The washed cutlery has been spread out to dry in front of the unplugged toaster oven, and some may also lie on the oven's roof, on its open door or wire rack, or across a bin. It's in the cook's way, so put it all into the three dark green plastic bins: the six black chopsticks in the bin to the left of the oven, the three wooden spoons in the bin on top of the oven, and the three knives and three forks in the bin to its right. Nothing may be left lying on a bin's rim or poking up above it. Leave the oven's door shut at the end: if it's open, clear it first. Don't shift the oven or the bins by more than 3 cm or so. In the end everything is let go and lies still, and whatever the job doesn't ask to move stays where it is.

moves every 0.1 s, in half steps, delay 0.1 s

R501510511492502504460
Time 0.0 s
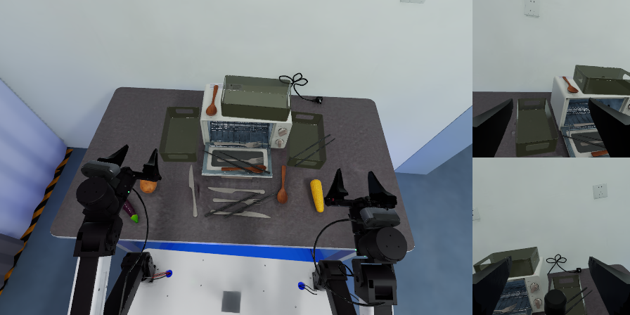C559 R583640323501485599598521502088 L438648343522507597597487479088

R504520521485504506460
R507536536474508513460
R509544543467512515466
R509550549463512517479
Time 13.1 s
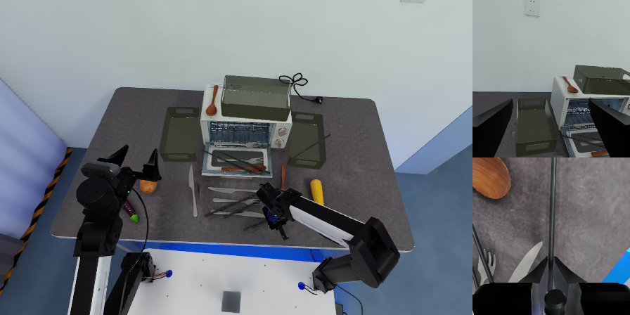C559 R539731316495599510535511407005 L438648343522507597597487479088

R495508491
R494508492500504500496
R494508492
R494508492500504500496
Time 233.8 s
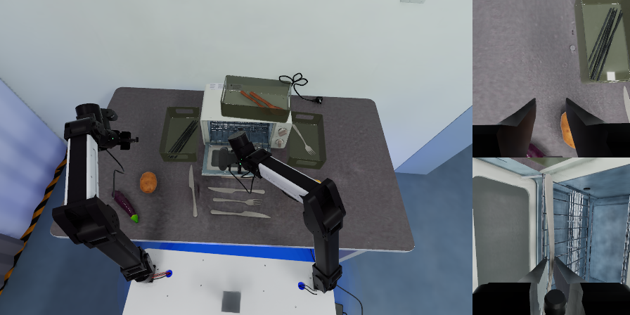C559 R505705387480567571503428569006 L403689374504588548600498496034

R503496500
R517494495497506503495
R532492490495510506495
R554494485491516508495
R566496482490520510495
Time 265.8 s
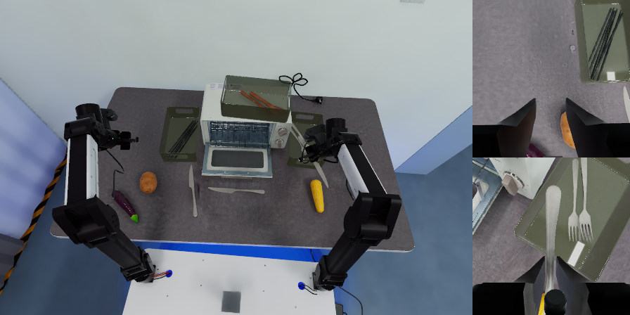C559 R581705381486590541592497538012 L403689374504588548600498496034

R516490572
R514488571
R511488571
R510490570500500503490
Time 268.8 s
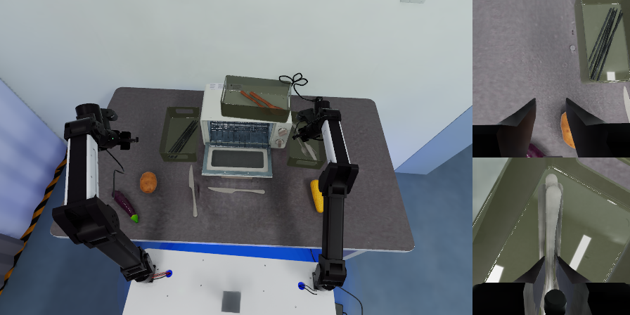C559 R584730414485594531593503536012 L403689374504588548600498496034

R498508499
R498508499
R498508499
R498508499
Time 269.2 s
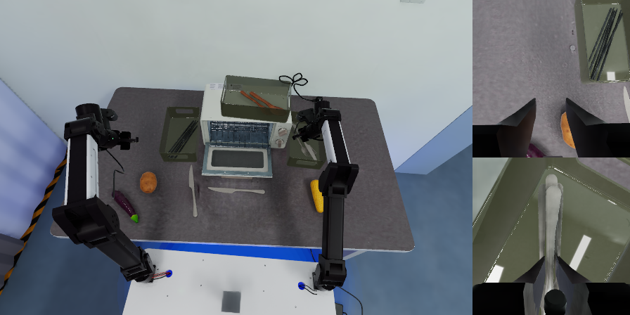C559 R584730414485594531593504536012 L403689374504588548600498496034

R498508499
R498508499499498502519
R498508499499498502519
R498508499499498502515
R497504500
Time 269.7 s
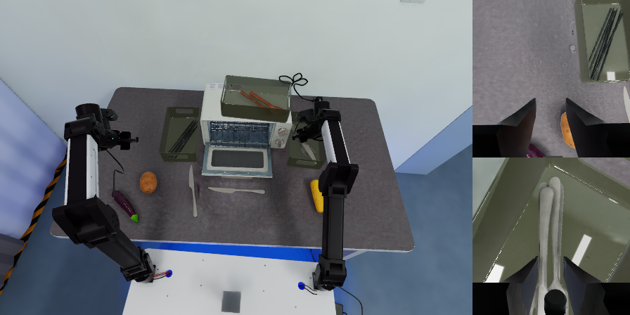C559 R584731414485594530593504536028 L403689374504588548600498496034

hold
hold
hold
R498488493
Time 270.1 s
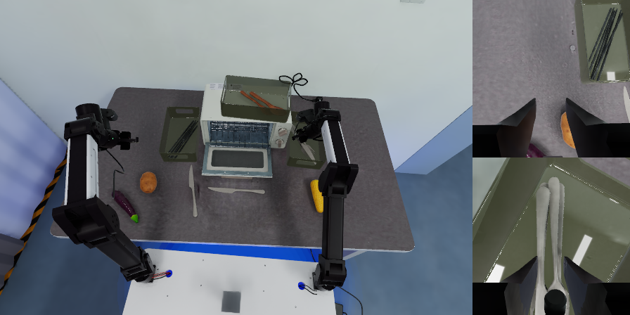C559 R584731414484594530593504536029 L403689374504588548600498496034

R497474485500498503500
R489456466503498505500
R483438458509498508500
R477432458515498507500
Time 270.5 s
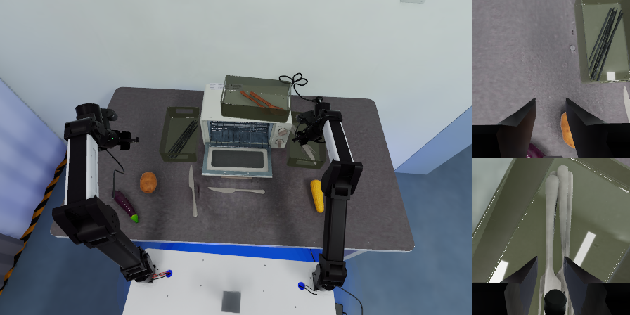C559 R582728408482594527593507537029 L403689374504588548600498496034

R472440459513500506500
R464450455511500506500
R459452456509502508500
R452456458509502508500
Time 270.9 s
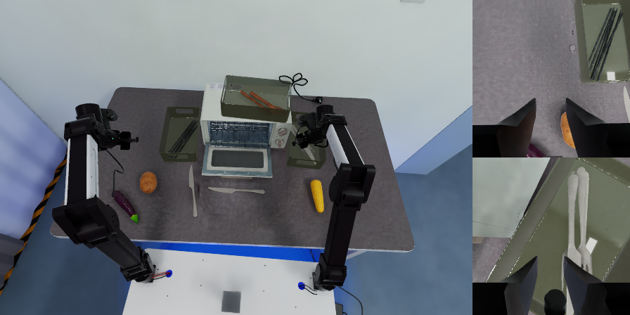C559 R576717397479592533592508538029 L403689374504588548600498496034

R448462460509504505500
R441470462507504504500
R440476466506506502500
R438482468507506501500
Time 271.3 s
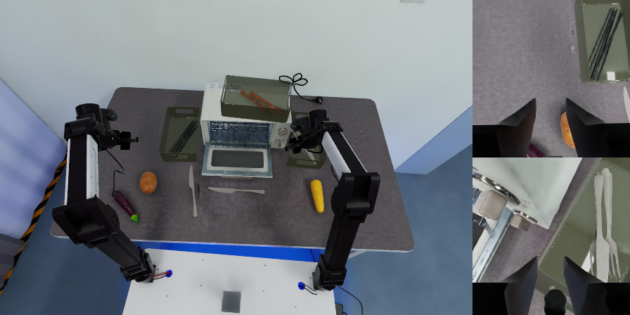C559 R565713389477591535592509538029 L403689374504588548600498496034

R437488469506508499500
R436490474506508499500
R437494477506508499500
R437496477506508499500
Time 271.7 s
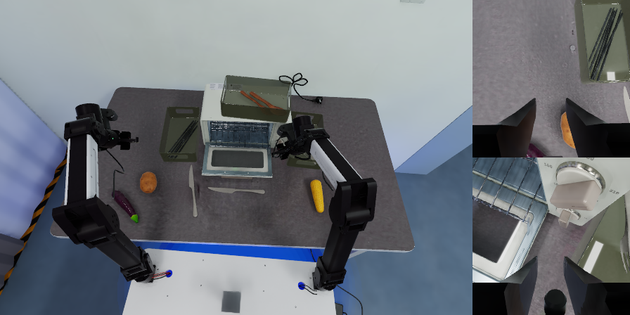C559 R552713382478591536593508536029 L403689374504588548600498496034

R435494478507508498500
R435494478508508499500
R435496478507510501500
R435496478506510499500
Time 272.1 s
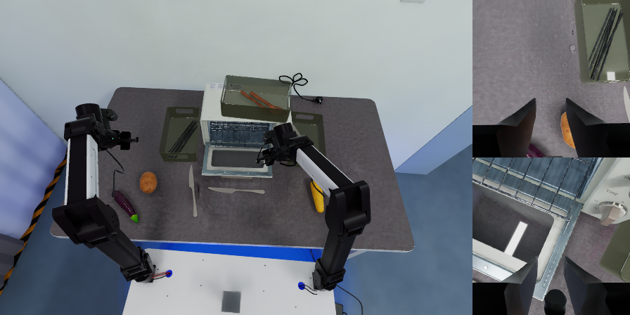C559 R541714377480590538594506535029 L403689374504588548600498496034

R435496478506510499500
R437498477506508499500
R437500477506510499500
R437502479506510499500
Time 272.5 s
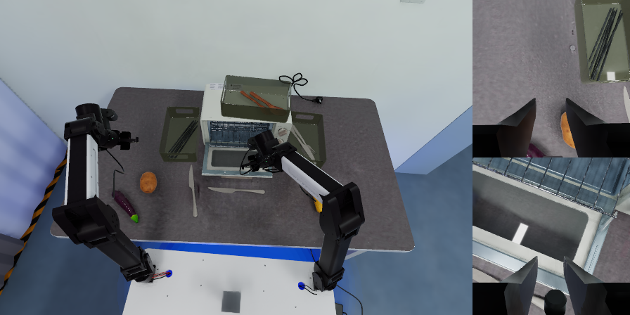C559 R526715371482590540595505532029 L403689374504588548600498496034

R435502478506510499500
R436500481506510499500
R434496482507510501500
R436498481506510499500
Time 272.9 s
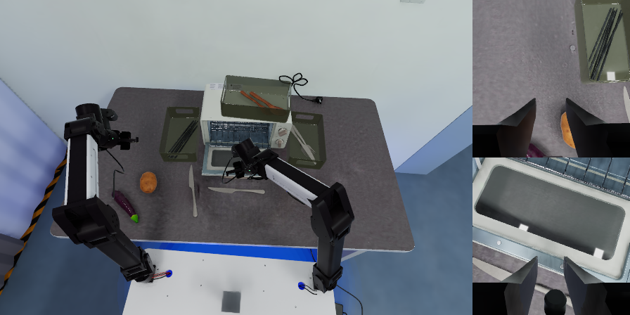C559 R513717365484590541596503529029 L403689374504588548600498496034

R435500478506510499500
R437500477504508498500
R437500477504508498500
R438500478506510499500
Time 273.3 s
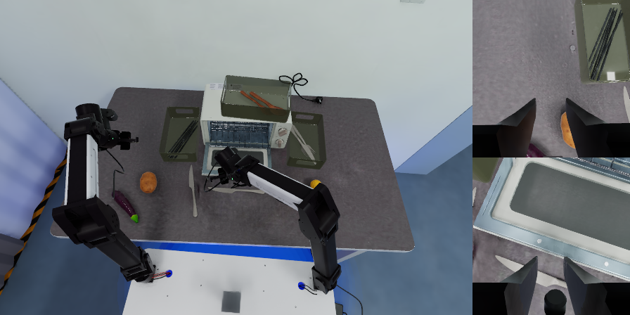C559 R499718360486589542596502527029 L403689374504588548600498496034

R438502478506510499500
R438502478504510498500
R438502478504510498500
R439502476504510498500
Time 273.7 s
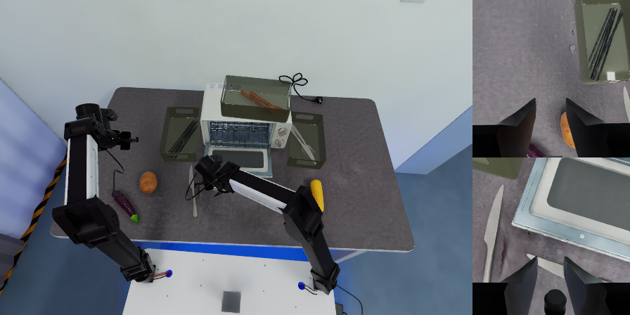C559 R488720355488589544597501524029 L403689374504588548600498496034

R439502476504510498500
R466500488504508498500
R472500490504508498500
R468498492506506499500
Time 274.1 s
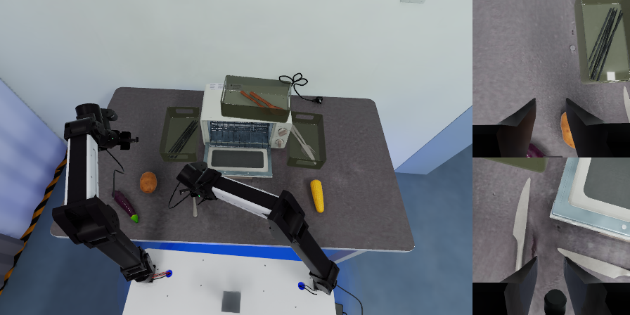C559 R477722350490589544597500522029 L403689374504588548600498496034

R467498493507508498500
R476498491504504498500
R485498496504506498500
R487498500504506498500
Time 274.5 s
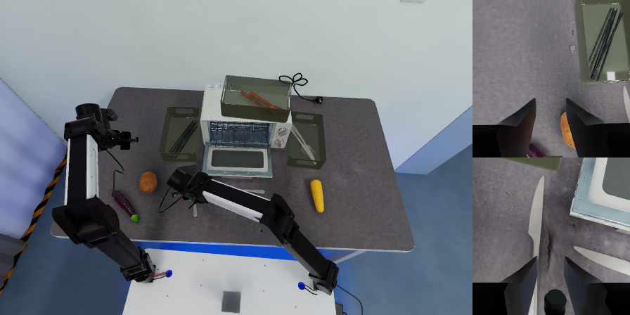C559 R471723348491589545598500521029 L403689374504588548600498496034

R487498500504506498500
R488498496
R490498497
R490496500506504499500
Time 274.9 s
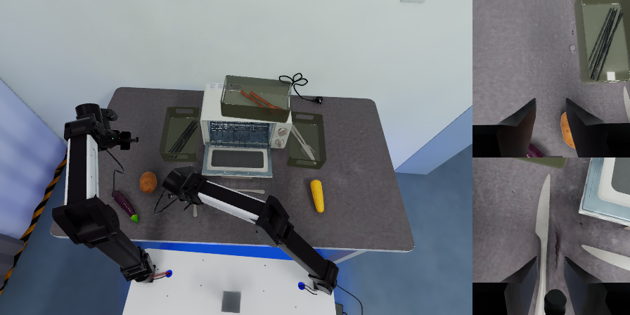C559 R467724346492589545598499519029 L403689374504588548600498496034

R490498500506504499500
R490496500506504499500
R496496505
R502494507
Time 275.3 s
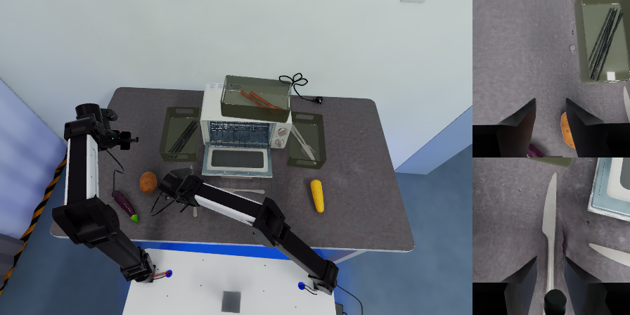C559 R465724345492589546598499519029 L403689374504588548600498496034

R505492507
R505492507
R504494508
R504492508
R502492507
R504492508
R505494507
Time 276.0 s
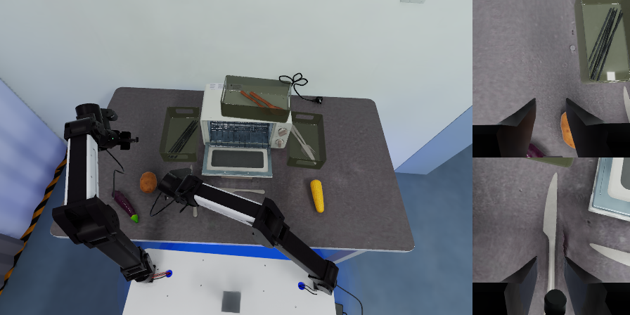C559 R465724345492589546598499519029 L403689374504588548600498496034

R505496507
R505494507
R505494507
R502494507
R502492507
R502492507
R504492508
R504492508
R503512513
R503528518
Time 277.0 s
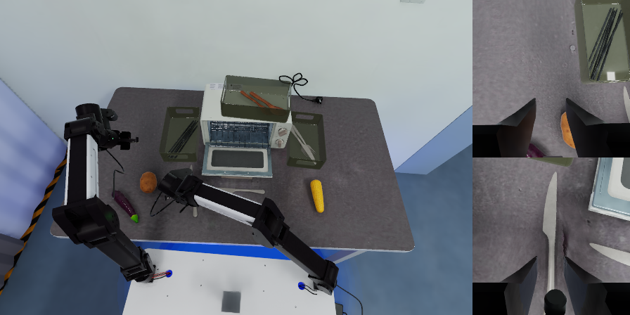C559 R465725345492589546598499519029 L403689374504588548600498496034

R505528519
R504524514
R500518510
R499518507
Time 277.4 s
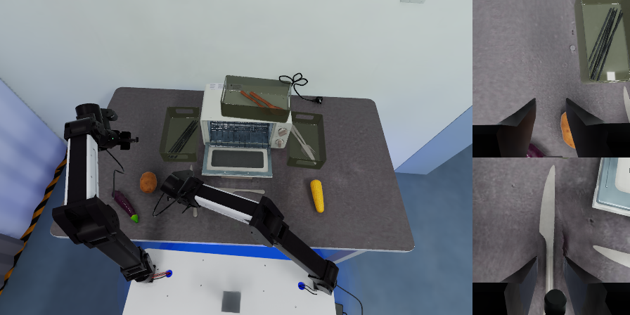C559 R466731347493589546598499518029 L403689374504588548600498496034

R501514508
R502512507
R502512507
R502512507
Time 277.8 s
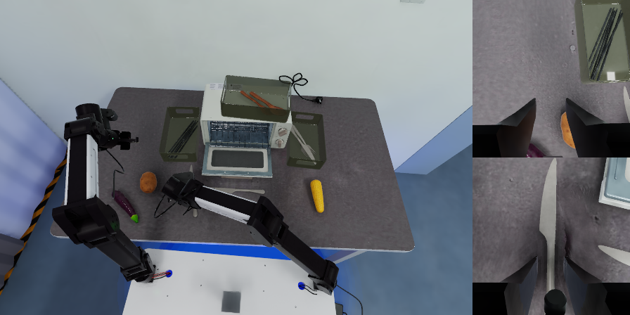C559 R466734347493588546598499518029 L403689374504588548600498496034

R502512507
R502506507
R503504505
R505504504
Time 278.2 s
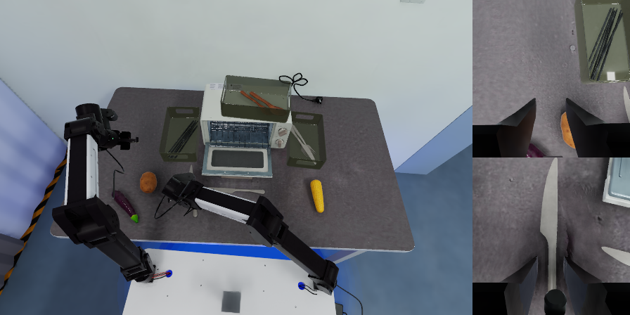C559 R465735347492588547598500518029 L403689374504588548600498496034

R505504504
R505504504
R505504504
R505504504
R505504504
R506504502
R504504501
R504504501
R504504501
R504504501
R504504501500500497471
R504504501500500497471
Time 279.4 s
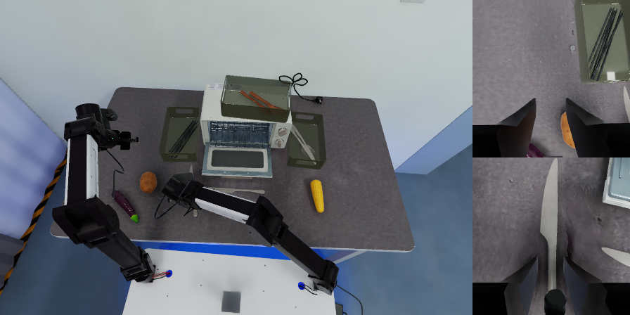C559 R465735348491587548598500518017 L403689374504588548600498496034

R507504501500500497483
R507504501500500497490
R508504499500500497490
R508504499498500496490
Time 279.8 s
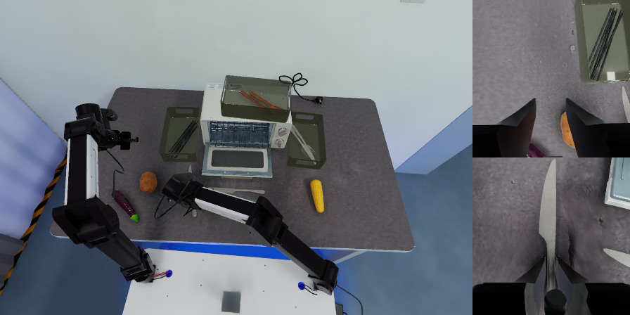C559 R465735348491587548598500518011 L403689374504588548600498496034

R508488496
R507474495
R504438493
R498404493
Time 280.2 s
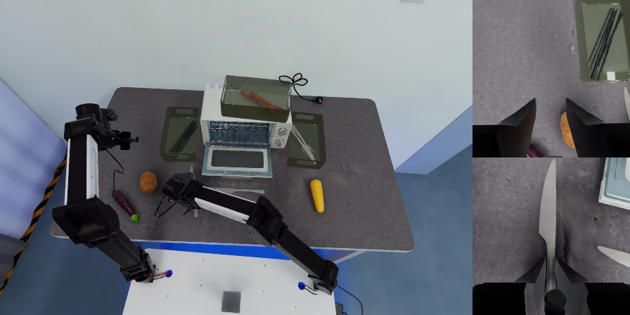C559 R466732347495589546598497518011 L403689374504588548600498496034

R497424495
R499460494
R500486497
R497488500
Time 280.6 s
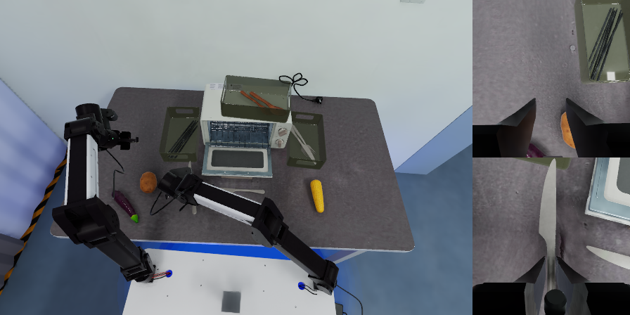C559 R466724346494589546598497518011 L403689374504588548600498496034

R496488502
R496486502
R496486502
R496488499
R494486501
R496486502
R496486502
R497488500
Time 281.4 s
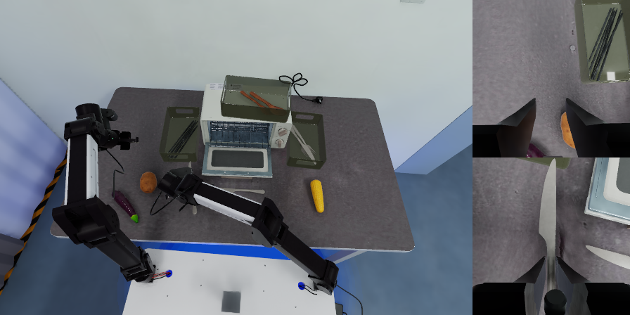C559 R466724346495589546598496518011 L403689374504588548600498496034

R497488500
R496488502
R493484502503502505490
R494484501503502505490
R506474502503502505490
R517462504
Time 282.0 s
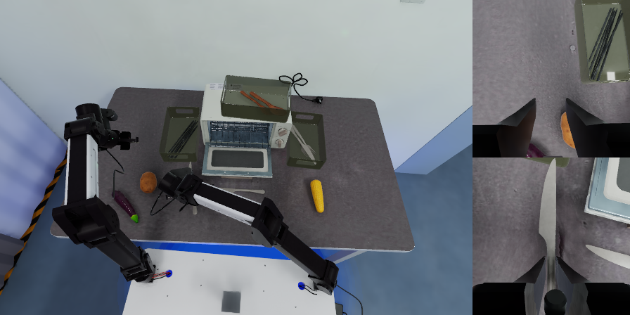C559 R467725346495589546598496518011 L403689374504588548600498496034

R539450509503500505490
R554448510505498507490
R562458509503498505490
R562464512505498507490
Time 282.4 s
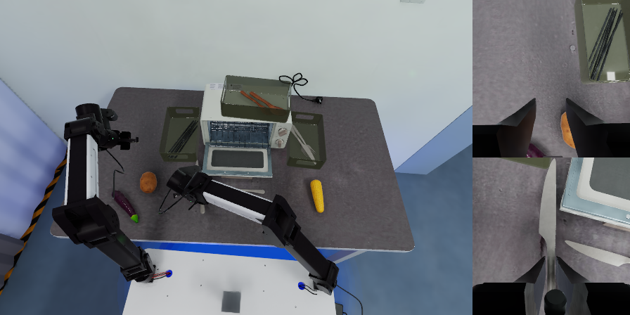C559 R476720346495589546598496518011 L403689374504588548600498496034

R564468511503498505490
R562470509503496505490
R564472511503496505490
R565474512506496505490
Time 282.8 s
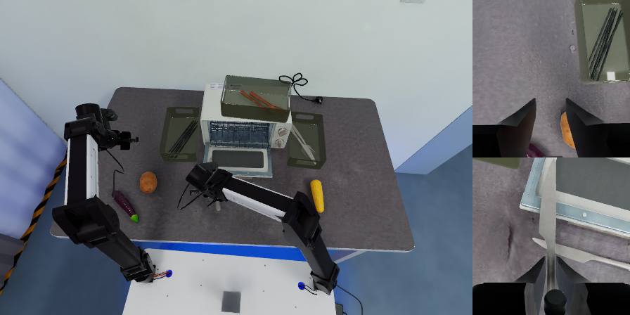C559 R490717348495589545598496519011 L403689374504588548600498496034

R565476512506496505490
R564476511505496507490
R564476511503496505490
R565476509503496505490
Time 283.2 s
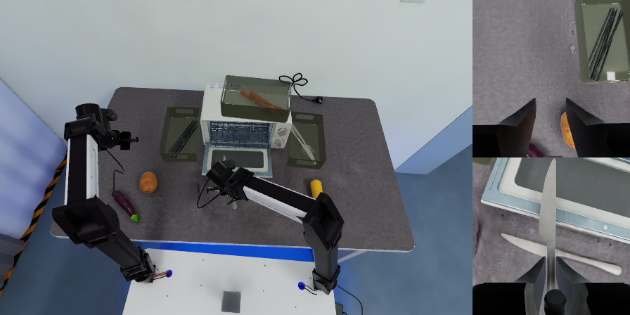C559 R504715349494589546598496520011 L403689374504588548600498496034

R563478508506496505490
R565478506506496505490
R565476506506496505490
R565476506506496505490
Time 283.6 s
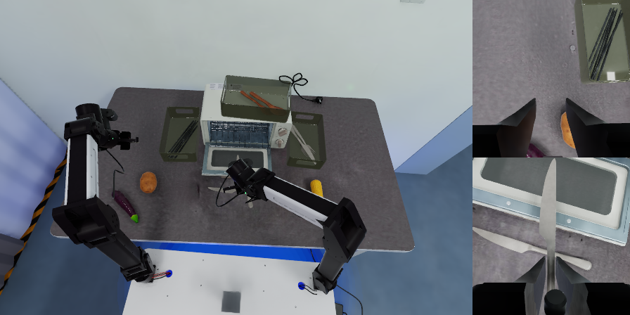C559 R519714349494589546598495522011 L403689374504588548600498496034

R565476506506496505490
R566478505505496504490
R566478505505496504490
R565478506506494505490
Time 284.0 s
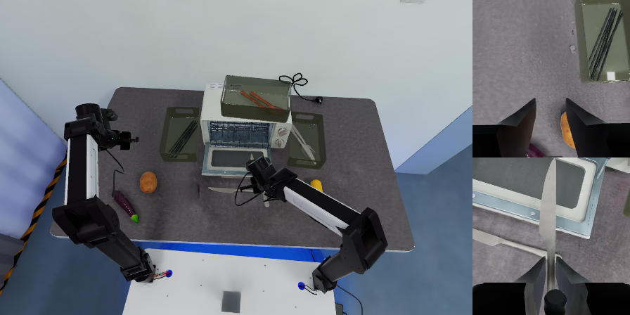C559 R535712350494589546597495523011 L403689374504588548600498496034

R565478506506494505490
R565478509506494505490
R564480511507494504490
R564480511506494502490
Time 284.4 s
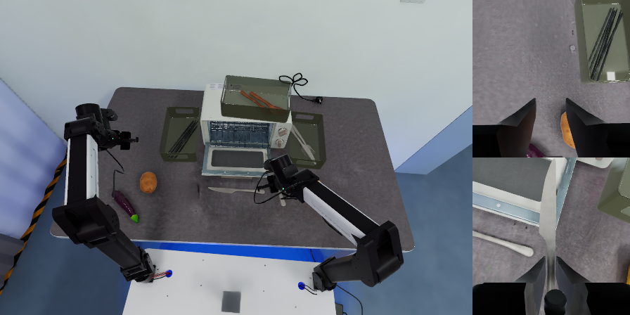C559 R547711350493589546597496524011 L403689374504588548600498496034

R564480513506494502490
R567484513506494502490
R565488515505494504490
R563488518505494504490
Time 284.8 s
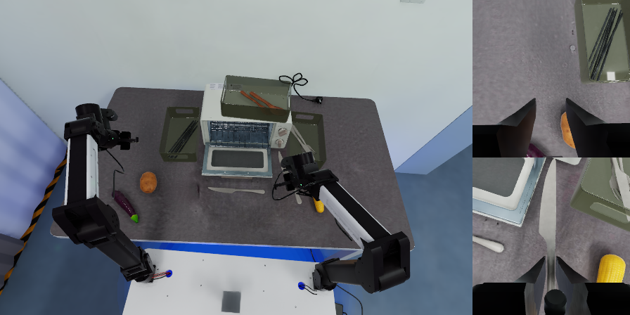C559 R563711352493589545597496524011 L403689374504588548600498496034

R560486528506494502490
R557484534506492502490
R549482548506492502490
R540482558506494502490
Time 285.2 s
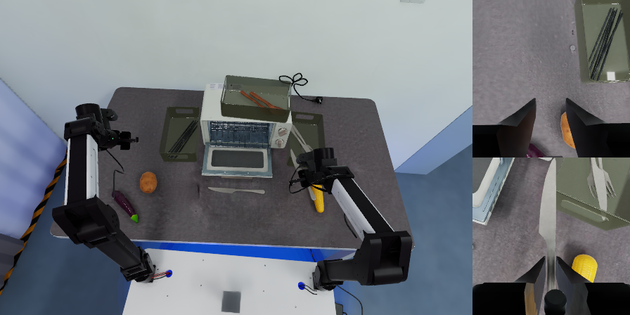C559 R574711357492589544597496526011 L403689374504588548600498496034

R530482568507494501490
R524482571509496502490
R513482575507496504490
R509484577507496504490
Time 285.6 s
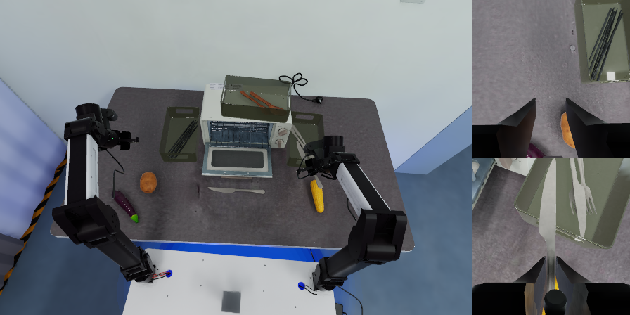C559 R581711369492589544596496527011 L403689374504588548600498496034

R504484578506496502490
R502484577505496504490
R499486577
R499486577
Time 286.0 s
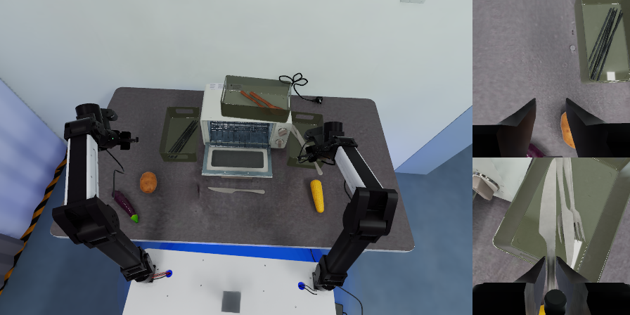C559 R584712385491589544596496528011 L403689374504588548600498496034

R498488576
R498490576503498503490
R496506569
R495522560
